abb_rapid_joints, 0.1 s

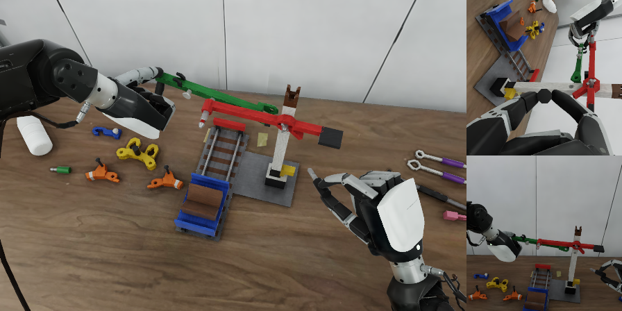R joints -8 -42 24 -12 -32 -14 -30, 410 -163 217, 51 76 -40, 35 24 91, 14, tips -7 139 176, -5 173 171, -12 129 110, -34 125 105, -51 127 109. L joints -97 45 -108 17 141 -4 46, 601 144 221, 97 -23 -8, -8 0 -100, 13, tips 51 140 168, 46 174 162, 41 132 105, 62 128 97, 78 128 96. Camera 170 -50 759, 46 6 -88, 12 -99 -1
T_ROB_R: MoveAbsJ [-8.4,-42.1,24.3,-11.7,-31.8,-14.3,-30.2], vmax, fine, tool0;
T_ROB_R: g_MoveTo 14.2;
T_ROB_R: Set_thumb [-7.1,138.8,175.7];
T_ROB_R: Set_index [-4.6,173.3,170.7];
T_ROB_R: Set_middle [-12.2,129.0,110.3];
T_ROB_R: Set_ring [-34.1,125.1,105.0];
T_ROB_R: Set_little [-50.8,126.9,108.9];
T_ROB_L: MoveAbsJ [-96.6,44.7,-108.4,17.1,140.5,-3.7,45.8], vmax, fine, tool0;
T_ROB_L: g_MoveTo 12.8;
T_ROB_L: Set_thumb [50.5,139.7,167.8];
T_ROB_L: Set_index [46.4,173.6,161.6];
T_ROB_L: Set_middle [40.7,131.8,105.3];
T_ROB_L: Set_ring [62.2,128.3,97.1];
T_ROB_L: Set_little [77.8,127.9,95.8];

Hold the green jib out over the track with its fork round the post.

T_ROB_R: g_MoveTo 0.0;
T_ROB_R: Set_thumb [-7.2,138.2,175.9];
T_ROB_R: Set_index [-4.6,173.1,170.7];
T_ROB_L: MoveAbsJ [-97.0,44.5,-108.7,17.1,140.6,-3.9,45.5], vmax, fine, tool0;
T_ROB_L: g_MoveTo 0.0;
T_ROB_L: Set_thumb [50.6,139.3,167.9];
T_ROB_L: Set_index [46.3,173.4,161.5];
